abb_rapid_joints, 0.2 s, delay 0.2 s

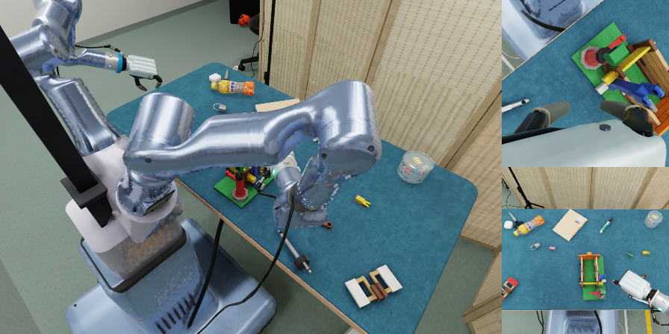R joints 41 -51 -10 -110 -103 62 -6, 288 -173 187, -5 28 -96, 59 78 19, 34, tips -6 68 134, -4 125 141, -12 86 85, -30 85 81, -49 91 78. L joints -40 -62 44 -68 79 84 -4, 341 481 142, 11 13 -98, 89 -46 4, 33, tips -8 67 135, -6 123 142, 5 86 86, 23 87 81, 41 93 79. Camera -130 -521 780, 49 47 -73, 68 -73 0
T_ROB_R: MoveAbsJ [40.8,-51.3,-9.6,-109.8,-103.1,62.1,-6.2], vmax, fine, tool0;
T_ROB_R: g_MoveTo 34.3;
T_ROB_R: Set_thumb [-5.7,68.3,134.0];
T_ROB_R: Set_index [-4.3,124.8,141.1];
T_ROB_R: Set_middle [-12.1,86.0,85.1];
T_ROB_R: Set_ring [-30.1,85.5,80.6];
T_ROB_R: Set_little [-49.2,91.0,77.9];
T_ROB_L: MoveAbsJ [-40.5,-62.1,43.7,-67.9,78.6,84.2,-3.6], vmax, fine, tool0;
T_ROB_L: g_MoveTo 33.3;
T_ROB_L: Set_thumb [-8.1,66.8,134.9];
T_ROB_L: Set_index [-6.2,123.3,142.2];
T_ROB_L: Set_middle [4.7,86.0,85.6];
T_ROB_L: Set_ring [22.6,87.0,81.0];
T_ROB_L: Set_little [41.2,93.4,78.5];

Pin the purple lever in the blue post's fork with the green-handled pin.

T_ROB_R: MoveAbsJ [33.4,-56.5,-7.0,-108.8,-90.6,64.9,-7.0], vmax, fine, tool0;
T_ROB_R: g_MoveTo 32.8;
T_ROB_R: Set_thumb [-5.7,68.4,134.0];
T_ROB_R: Set_index [-4.3,124.7,141.1];
T_ROB_R: Set_middle [-12.1,85.9,85.2];
T_ROB_L: g_MoveTo 32.4;
T_ROB_L: Set_thumb [-8.1,66.6,134.9];
T_ROB_L: Set_index [-6.2,122.8,142.0];
T_ROB_L: Set_ring [22.6,87.0,81.1];
